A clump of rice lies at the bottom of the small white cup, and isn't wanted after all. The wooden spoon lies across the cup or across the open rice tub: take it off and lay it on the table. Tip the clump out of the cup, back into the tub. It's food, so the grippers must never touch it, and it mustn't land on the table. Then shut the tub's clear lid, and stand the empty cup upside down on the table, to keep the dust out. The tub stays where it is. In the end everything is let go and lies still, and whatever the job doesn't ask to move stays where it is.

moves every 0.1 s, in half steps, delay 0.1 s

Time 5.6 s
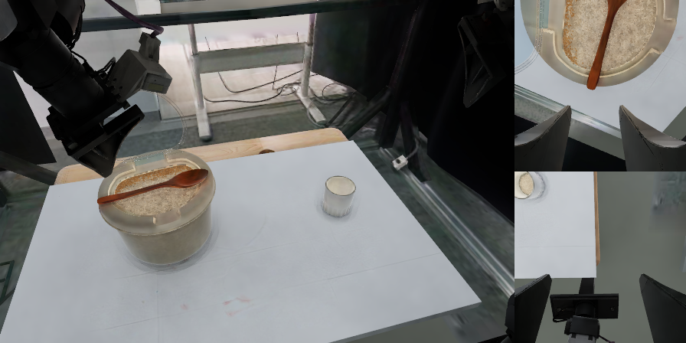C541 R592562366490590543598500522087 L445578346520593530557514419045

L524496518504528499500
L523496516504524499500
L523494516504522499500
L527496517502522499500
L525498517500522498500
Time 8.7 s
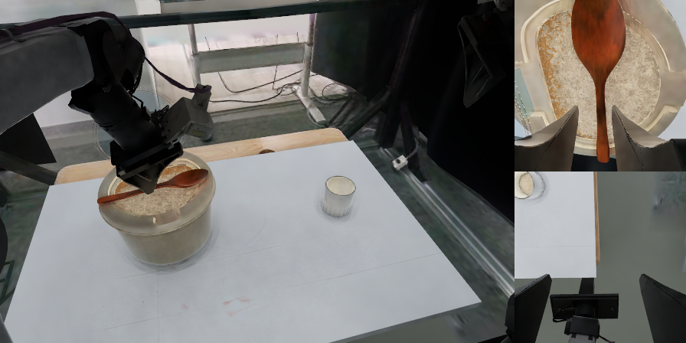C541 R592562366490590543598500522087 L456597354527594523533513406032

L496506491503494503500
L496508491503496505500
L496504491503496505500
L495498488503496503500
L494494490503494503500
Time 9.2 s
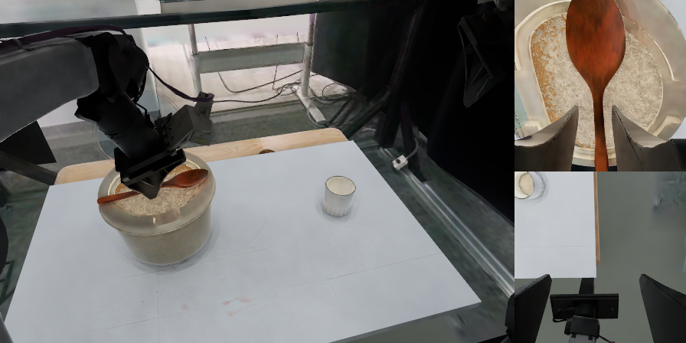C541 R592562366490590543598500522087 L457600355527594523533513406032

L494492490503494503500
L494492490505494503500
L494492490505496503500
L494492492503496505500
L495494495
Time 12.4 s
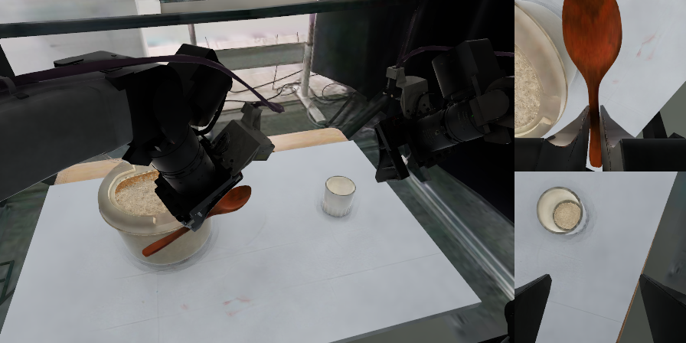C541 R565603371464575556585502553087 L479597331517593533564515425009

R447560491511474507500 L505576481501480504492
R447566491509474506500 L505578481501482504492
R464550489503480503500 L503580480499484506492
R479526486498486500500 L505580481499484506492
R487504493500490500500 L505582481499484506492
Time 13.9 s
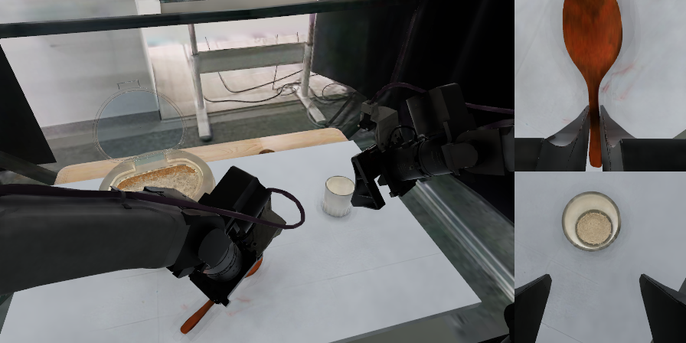C541 R555615370452570554576501565087 L486630323513592536576514436009

R499496504 L488536497496498509492
R500496502 L488534497498498510492
R500496502 L488530497498498510492
R500496502 L488524497496498509492
R500496502 L488520499496498507492
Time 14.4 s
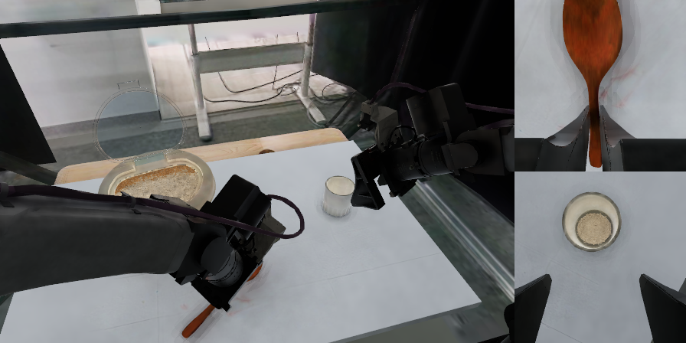C541 R555615370452569554576501565087 L486633323512592536576515437009

R500496502 L488518499498498508492
L488518499498498508492
R500496502 L488516499496498507492
R500496502 L490514500498498508492
L493506502
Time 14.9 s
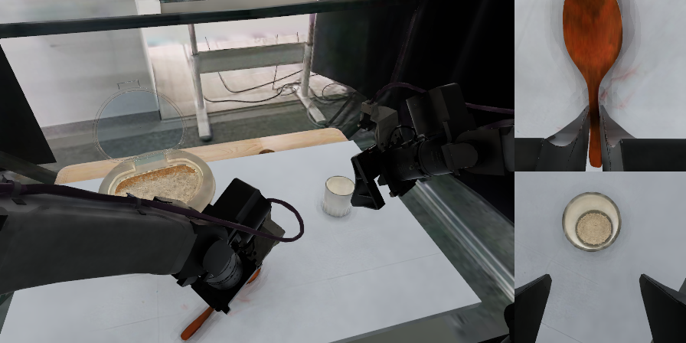C541 R555615370452569554576501565087 L486635322511593535576515437009

L495502503
hold
hold
hold
hold
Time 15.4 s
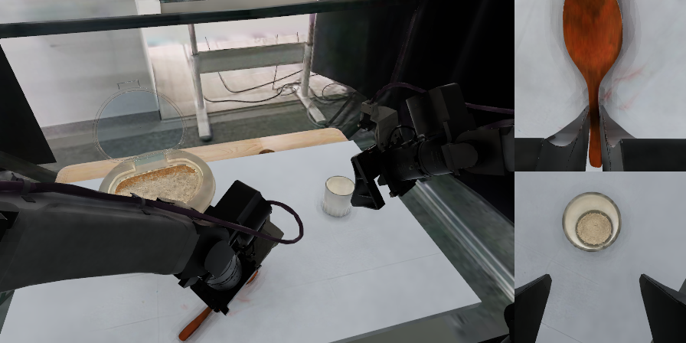C541 R555615370452569554576501565087 L485635322508593535576517437009

R500496502
R500498502 L502500500500500500518
L502498500500500500518
L502498500500500498514
hold
hold
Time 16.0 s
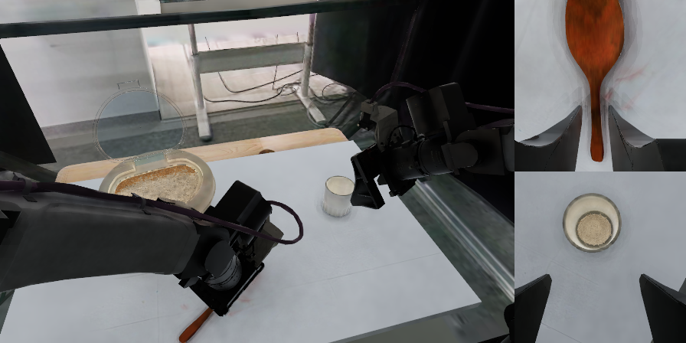C541 R555615370452569554576501565087 L485636323508593535576517437025

hold
R489514510 L502468500499500498508
R475526518 L502438500499500498508
R470542519 L509414506503500495505
R475548518494502499500 L519392521511502490509
R482544522496504499500 L518390519511500490509
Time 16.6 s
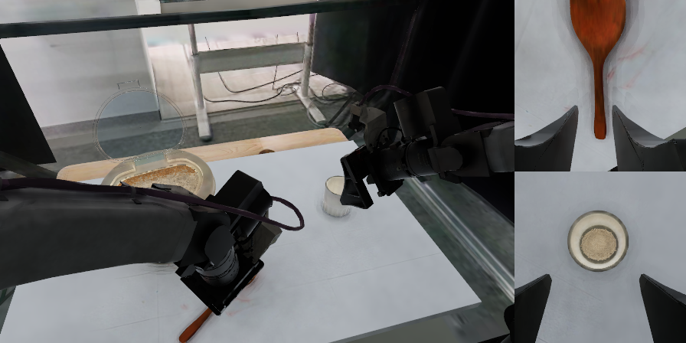C541 R550618373450568554574501567087 L483629320505595531575517437035

R484538523497504497500 L515402514508500492505
R490528514497504497500 L513428514508500492500
R493524513 L512436511508500494508
R493522513 L507442506505500495508
R493524513 L508440508506500493505
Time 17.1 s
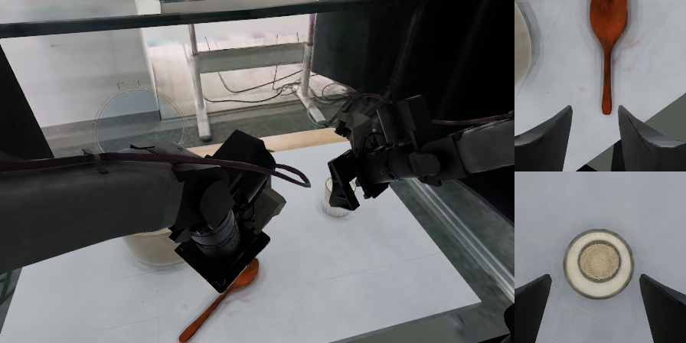C541 R546623377450568555574501567087 L484615322505595532576517437047

R496524507495504497500 L510444509508500492500
R498520508 L508450508508502492500
R498518508 L507454506506500493500
R499518506 L507458506506500493500
R499518504 L509458506506502493500
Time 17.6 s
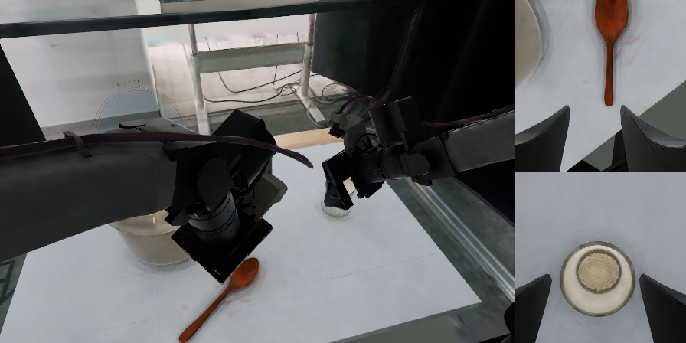C541 R545625379451568554575501566087 L484609322506594533576517437049

R499518504 L507460504506502493500
R499516506 L507460504506500493500
R501516502 L505466505506500493500
R502514500 L505472505506500493500
R504512499 L505476503505502495500
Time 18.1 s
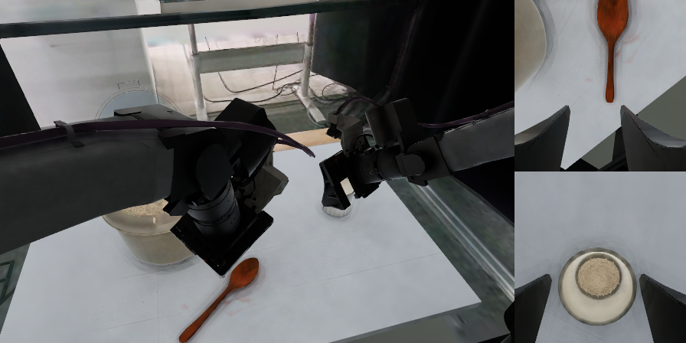C541 R544626380451568554575501566087 L484606322506594533576517437049

R504512499 L505476503505502495500
R504512499 L505476503505502495500
R502510499 L505476503505502495500
R502508500 L503480503505502495500
R502504500 L502488500
L502496500
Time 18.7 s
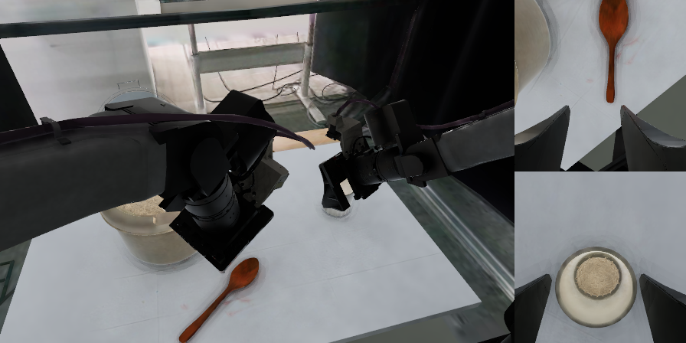C541 R544627380452569554576501565087 L485603323508593535576517437049

hold
hold
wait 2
R500500500500500502460
R500500500500500502460
R500500498500500500460
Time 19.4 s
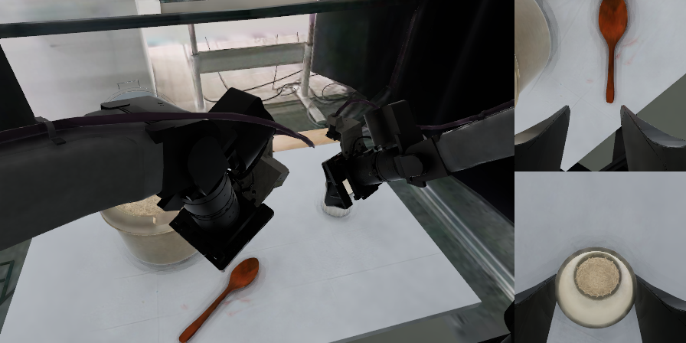C541 R544628380452569554576501565066 L485603323509593536576517437049

R500500498500498500460
R500500498500498500460
R500500498500498500460
R495466497498500501490 L498480510511500490500
R489432495495500503490 L495460519523500481500
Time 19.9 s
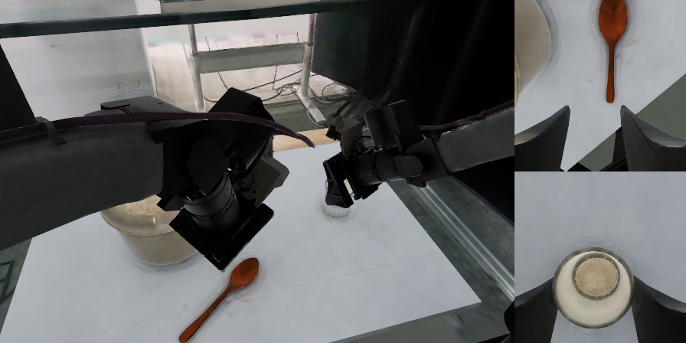C541 R544627380453570554576501565063 L485603323509593536576517437049

R463410493484500513490 L492442525532500471500
R431390497481502526490 L481442520532500471500
R406382497475502535490 L480458516529500474500
R403392486468502537490 L484468515527502476500
R406412481464500536490 L484476513524502477500
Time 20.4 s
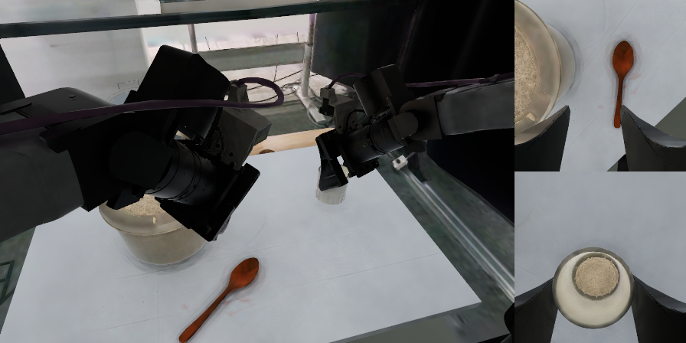C541 R537614378450575543577516562063 L485588330527576559580516442049

R411430476461500533490 L485482511522502477500
R430448476467500527490 L488494505515504483500
R430442476467500527490 L490500506515504483506
R426436475464500528490 L491500510517504482506
R433440479471498526490 L491504504514504485500
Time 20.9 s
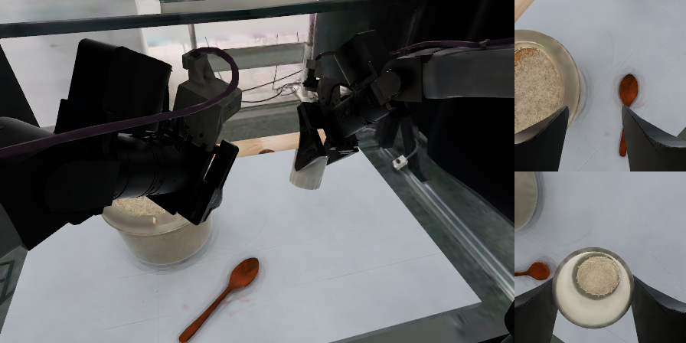C541 R524603375440575527574540554063 L483580335539557572582514445053

R430438474468498527490 L493506504515504483506
R429436472464498528490 L494506509517504480506
R434442475469498525490 L492514506513502483500
R433438471467498527490 L493516504513502483506
R430434468463498526490 L494512509516504479505
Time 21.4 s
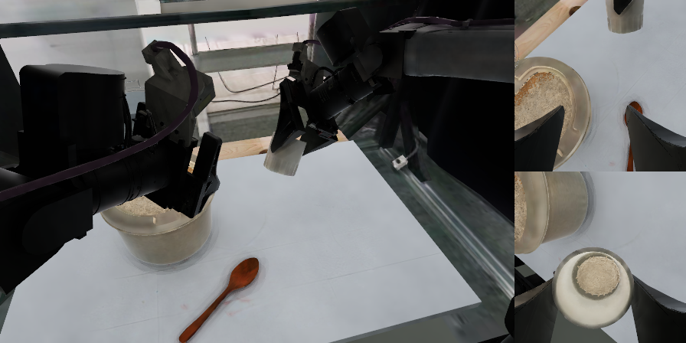C541 R512593373430570515568558544063 L481576339546538580583513446061

R437440472467498525490 L492516506511502480500
R436438469465498524490 L495518505509502480506
R434434467461498525490 L496516507514504477506
R439440470466496522490 L495518505510502478500
R438436466463496524490 L495522503508504477506
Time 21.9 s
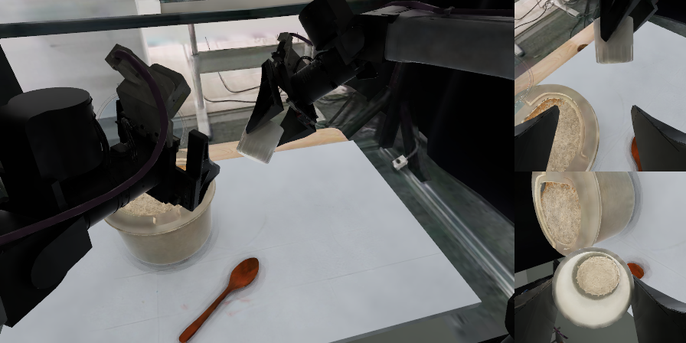C541 R500583370422563504561574530063 L480572343550516585585511448071

R438434466461496525490 L495518505510504476505
R444438469464496522490 L495520505507504479500
R448442468466496520490 L497532505503504480511
R453448472468496519490 L498536508500502484511
R459452473473496518490 L497538505498502485506
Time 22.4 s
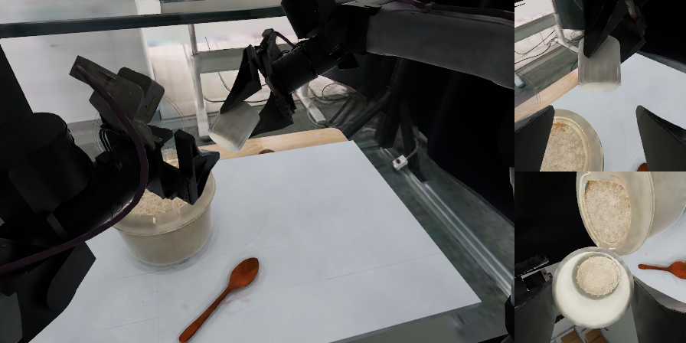C541 R490575367416553495552584514063 L479568345552494585585509448083

R465456477476496515490 L495536505495502486500
R472462479480494514490 L495534503495502488500
R476464480483494512490 L495536503492502490500
R482472481487494509490 L496536501492500492500
R487476484492494508490 L495534505497500489500
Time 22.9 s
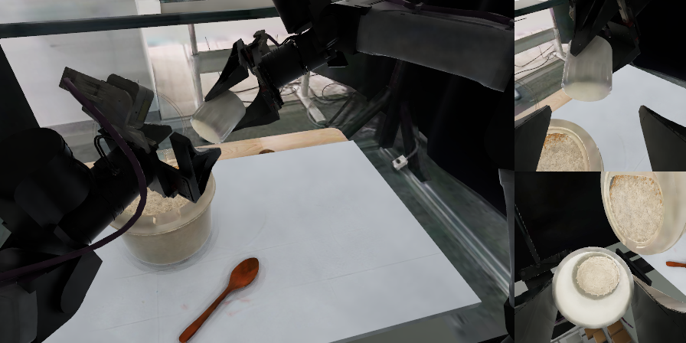C541 R485570366412547490547588504063 L478567347552486584585506448086

R491480485494494507490 L494528507501500486500
R493482486496494507490 L491532510502500484500
R493484486496494507490 L491536510500502484500
R493484486497492505490 L492540506493502488500
R495488486497494503490 L495544503487502493500
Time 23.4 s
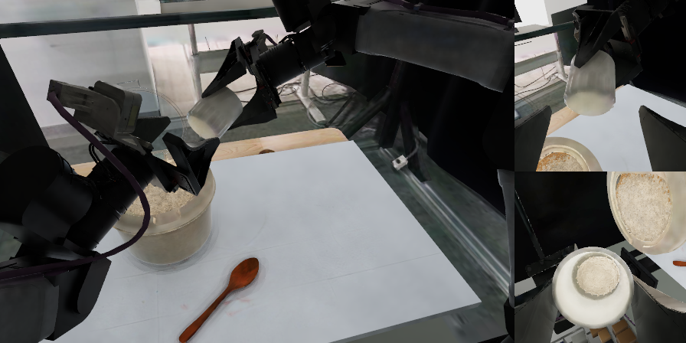C541 R484569365412545489545589502063 L478565349551472582585505448086

R496492491 L497536497489500495500
R499498496 L497532497489500495500
L495534497489500495500
L495532497490500498500
L496524499492500498500
